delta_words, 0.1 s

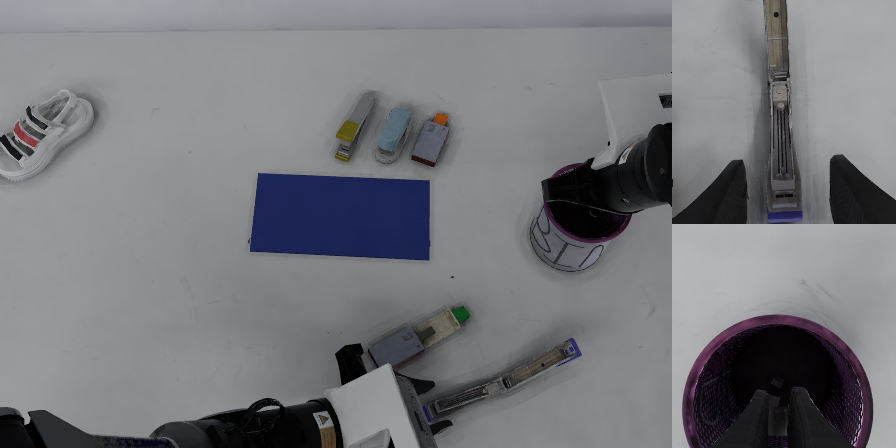R 260 750 403, -4 93 38, 99 0 12, 7. L 89 825 202, 79 53 29, 34 1 -94, 34. Camera 868, 0 90 44, 100 0 0

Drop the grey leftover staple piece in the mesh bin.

R open 19 L left 9 up 6 away 7 ccw 1 tipright 1 open 25
